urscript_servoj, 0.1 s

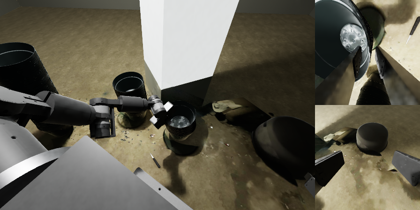R joints 112 -91 74 78 -10 -52 -157, 630 -397 448, 76 0 -65, -3 -100 -4, 86. L joints -122 -87 141 -38 -26 41 71, 622 309 275, 31 -13 -94, -92 21 -33, 23. Torso joints 240. Base. Head 35 50. Camera 137 46 1100, 53 38 -76, 58 -81 0
servoj([1.9557, -1.5796, 1.2988, 1.3585, -0.1709, -0.9011, -2.7471]) # right
rq_move(0) # right
servoj([-2.1228, -1.5142, 2.4657, -0.6697, -0.4565, 0.7224, 1.2354]) # left
rq_move(186) # left
set_torso([0.240])
set_base([0.000, 0.000, 0.0000])
set_head([0.6154, 0.8680])

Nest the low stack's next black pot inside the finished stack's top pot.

rq_move(198) # left
set_base([0.000, 0.000, -0.0003])
